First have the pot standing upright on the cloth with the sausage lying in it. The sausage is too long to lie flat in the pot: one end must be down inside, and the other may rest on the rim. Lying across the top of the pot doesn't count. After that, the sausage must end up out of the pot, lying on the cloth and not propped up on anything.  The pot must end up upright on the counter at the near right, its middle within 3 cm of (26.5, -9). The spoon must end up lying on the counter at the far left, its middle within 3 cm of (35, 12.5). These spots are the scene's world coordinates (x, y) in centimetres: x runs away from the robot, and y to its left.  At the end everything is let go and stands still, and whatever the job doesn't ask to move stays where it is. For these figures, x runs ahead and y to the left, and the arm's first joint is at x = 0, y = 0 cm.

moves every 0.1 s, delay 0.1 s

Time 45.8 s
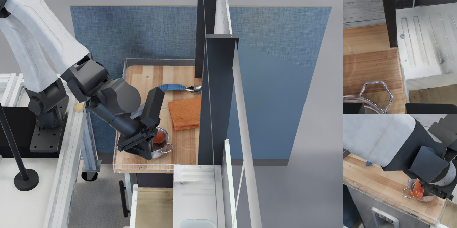C546 R488715426568572489485500401006

R491513506501498502516
R492511506501498503516
R493510506501498503515
R492511507501498503500
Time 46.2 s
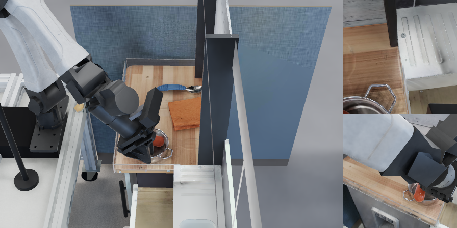C546 R488716426569572489485500401023

R492511507501498503500
R492511507501498503500
R492510507501498504500
R494507505501499503500
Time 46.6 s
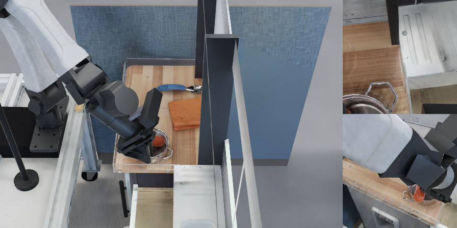C546 R488717427569572490486500401020

R490497506
R484489509
R473477517502500505506
R465471523502501507506
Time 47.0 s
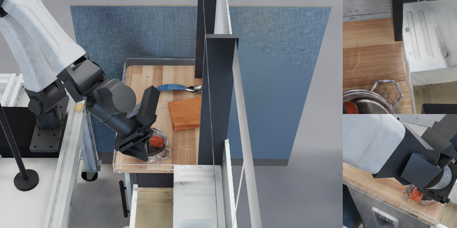C546 R486715428569572490487499401021

R464475525504503511513
R469482523504504514509
R475489520504505515506
R477494517504506514500
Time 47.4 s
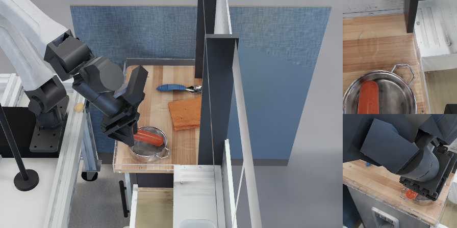C546 R478707435565575491487499401036

R480495512503506512500
R483490513502507512506
R486485515502507512506
R491485511501506509500
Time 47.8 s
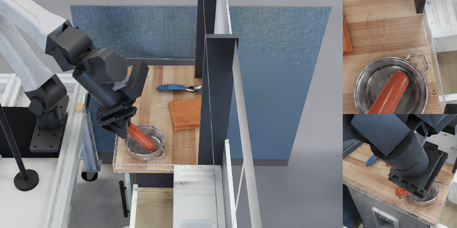C546 R473706440556583492486500401040

R492489504501507506500
R493495499500506504500
R495496498500505503500
R498495498499504501500
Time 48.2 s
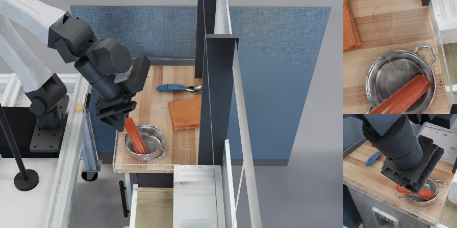C546 R472704443551585492483501401042

R499495497499503501500
R500494498
R501495498
R501497499
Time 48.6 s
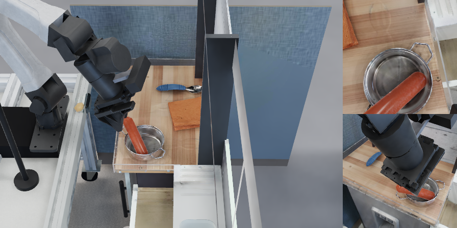C546 R471702442550586490481500402042

hold
hold
hold
hold
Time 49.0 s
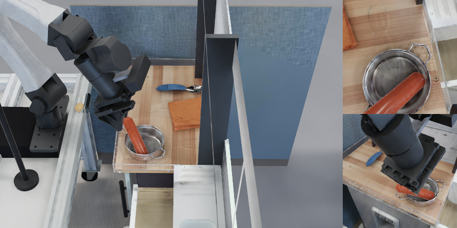C546 R471702442550586490480500402042

R504500498500508500500
R507500495500515500500
R509501494500522499500
R511500491499526498500
R513499491499528497500
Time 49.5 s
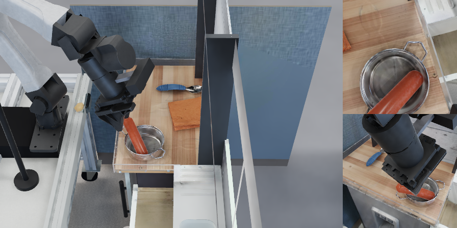C546 R471703442546587485469500405042

R514498491498529497500
R514498491498530497500
R513498491498530496500
R512498491498531496500
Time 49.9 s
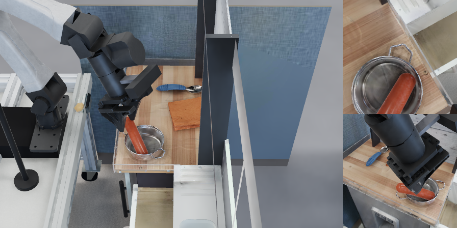C546 R474704441539588472444498418042

R512499491498531496500
R512499493498530497500
R509501493499530498500
R509511493499526498500
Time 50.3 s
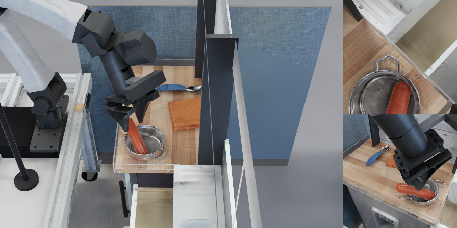C546 R478704440532587462426498433042

R510522493499523499500
R508529494499515499500
R508530495499509498500
R504526496499505497500
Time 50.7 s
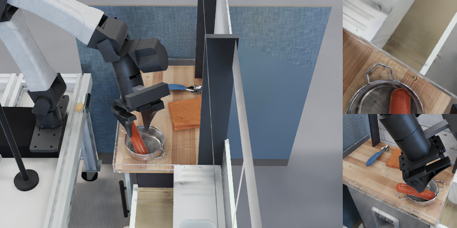C546 R480709439523587456414497449042

R502523497499503497500
R501518497499502497500
R500515497499502498500
R499511497
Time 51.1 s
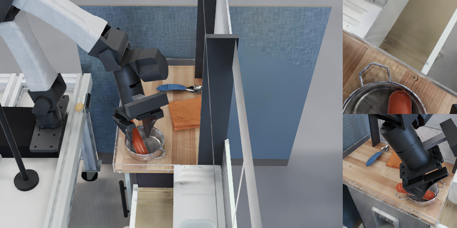C546 R480715438523587455413498451042

R497509498
R496508498499501499468
R496507498499501499468
R497506498499501499481
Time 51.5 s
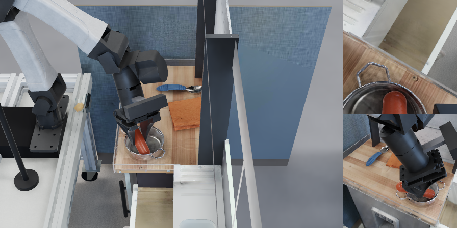C546 R480716438523586455412498452025

R498504498499501499489
R498504498499501499489
R498504498499500499489
R495497499
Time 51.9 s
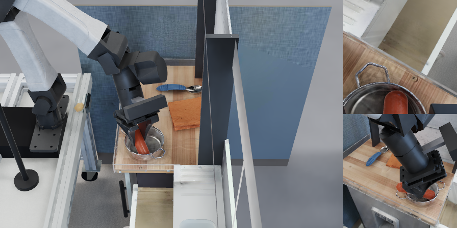C546 R480717438524586454412499452021

R492490501
R495477503
R498465505
R507460505
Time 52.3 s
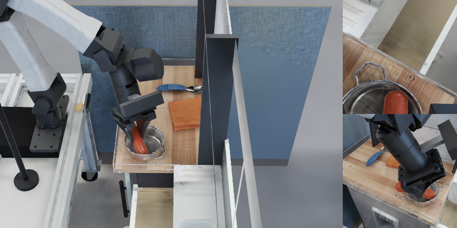C546 R479714438524585454412499452021

R513460506
R506475505
R498491504501501505490
R492501503501501506490
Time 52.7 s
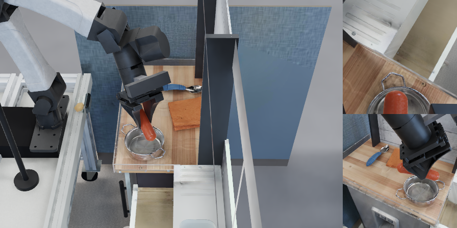C546 R484702439528584453413502451021

R493502502501501506490
R497499501501500503490
R499498501
R501497501
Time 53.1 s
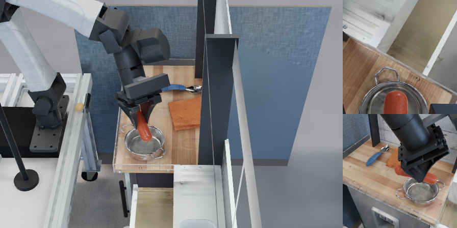C546 R482703440524586454412499452021

R502498500
R502499500
hold
hold
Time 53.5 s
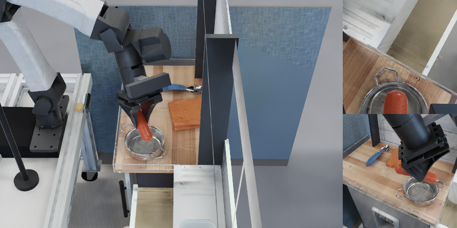C546 R482703440523586454412498452021

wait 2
R513501507497495498490
R526503514494491496490
R538504520492488494490
R545503520490488491490
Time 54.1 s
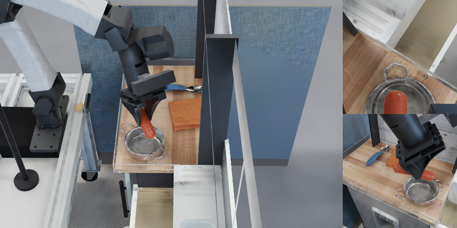C546 R485704443525585454416496446021

R543500515490490490490
R543499516490490488490
R543499518490489488490
R540499517491489489490
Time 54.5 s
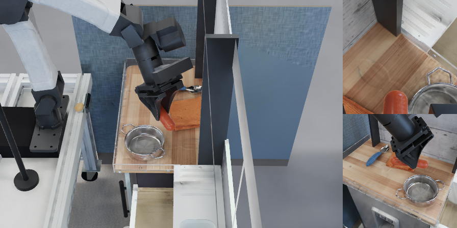C546 R497707452538579452425496434021

R541500519491489488490
R543499520491488487490
R540498519492489488490
R538503519492489488490
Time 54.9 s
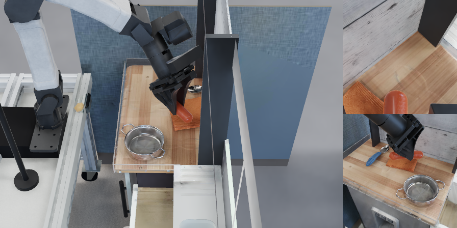C546 R506709459549573453433497426021

R536507518493490488490
R526514513494492490490
R514520508496495492490
R502522500497498495490
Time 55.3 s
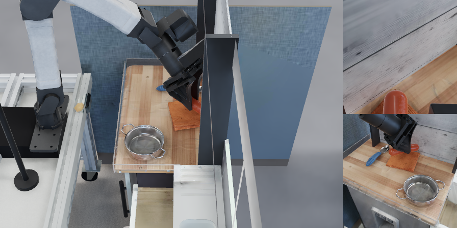C546 R515712465560566455441499419021

R498520497497500497490
R498514497498500497490
R499511498498500497490
R498508498498500497508
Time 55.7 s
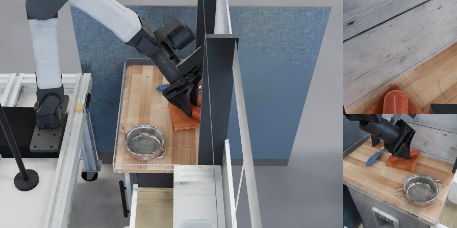C546 R515717465561565455442499419021

R496507498
R496506497498500499526
R496505498499500500525
R496505498499500500516
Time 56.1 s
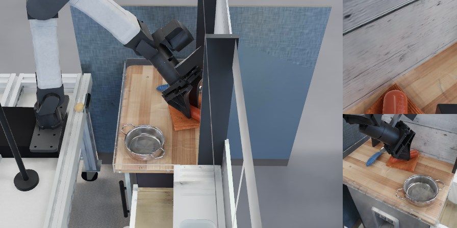C546 R515718465563563455442499419050

R496505498
R496505498
R496504498
R496503498
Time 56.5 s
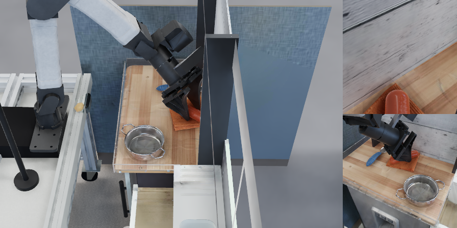C546 R515718465563563454442500419046

R489492499
R483481500
R469466506
R460453513
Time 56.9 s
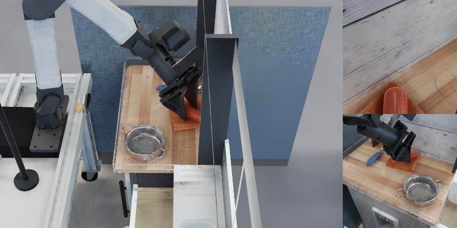C546 R512716465563563454442499418046

R458446520
R458446522499503502500
R469453520499504503500
R476458517499505503500
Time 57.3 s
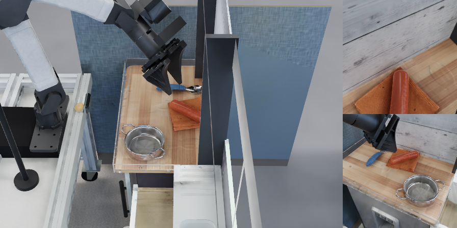C546 R501698476566562458446500416046

R482474505499506503500
R487485497498505502500
R491494492498505502500
R495494494499504501500
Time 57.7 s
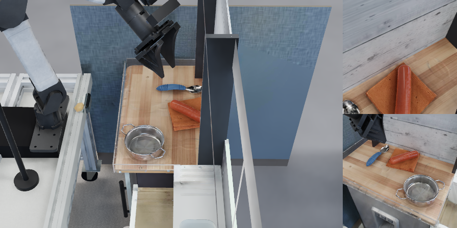C546 R498693478564563456444498417046

R498493497
R500492499
R502492500
R503494500
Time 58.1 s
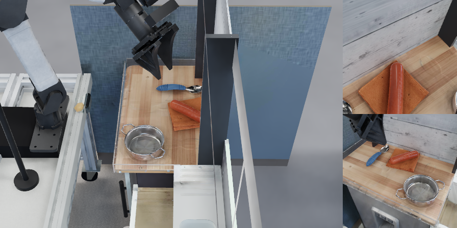C546 R496693477562563453442496418046

R502496500
hold
hold
hold
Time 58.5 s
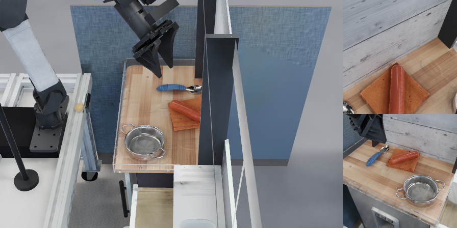C546 R497692477562563453442497419046

hold
hold
hold
hold
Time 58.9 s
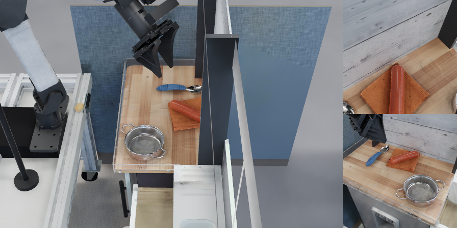C546 R497692477562563453442497419046

hold
hold
hold
hold
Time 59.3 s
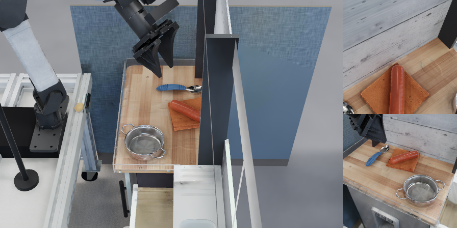C546 R497692477562563453442497419046

hold
hold
hold
hold
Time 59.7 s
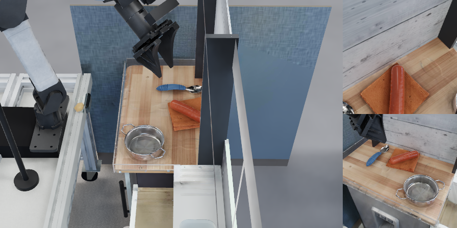C546 R497691477562563453442497419046

done
